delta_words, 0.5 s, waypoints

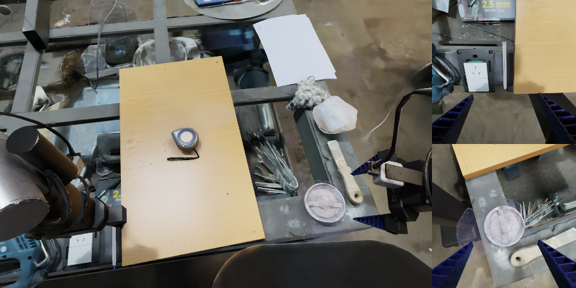R 312 581 158, -54 84 9, 17 1 99, 103. L -249 567 82, 0 100 0, 99 0 17, 103. Camera 668, 0 90 44, 100 0 0

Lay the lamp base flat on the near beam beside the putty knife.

R right 1 up 6 away 1 tipright 1 open 1 L right 0 tipaway 0 open 1
